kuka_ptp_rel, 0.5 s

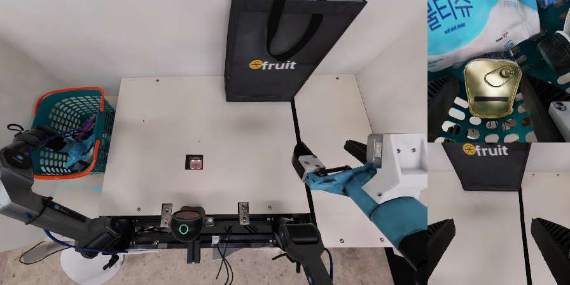R joints -1 41 -67 1 70 -1, 206 -280 465, 76 2 -65, 4 -100 0, 93. L joints 37 128 -77 -8 55 -10, 279 480 48, -10 -21 -97, 81 -59 5, 76. Camera 112 -43 812, 30 0 -95, -1 -100 0

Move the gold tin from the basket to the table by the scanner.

L: PTP_REL {A1 -0.19, A2 1.29, A3 0.32, A4 -0.23, A5 -1.60, A6 0.10}
L: GRIP(74.4)
